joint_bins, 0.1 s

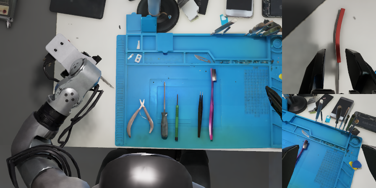R joints -9 -47 -48 -39 9 81 76, 240 -272 201, 73 34 -60, 40 -92 -4, 82. L joints -39 46 -31 -9 -112 4 90, 299 195 46, 34 29 -89, 73 -68 6, 27. Camera 154 10 865, 8 3 -100, 4 -100 -3

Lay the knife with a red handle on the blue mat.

128 128 128 128 128 128 128 255 127 128 128 129 128 128 128 89
